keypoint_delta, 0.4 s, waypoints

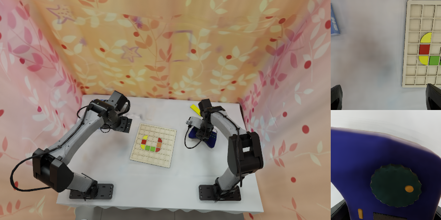R 230 931 378, 1 100 1, 44 -1 90, 67. L -200 815 362, 5 99 16, 98 -2 -18, 85. Camera 991, 2 87 49, 100 -3 0

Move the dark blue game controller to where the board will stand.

R372507601527499499474502493 L571586514488504466497501468
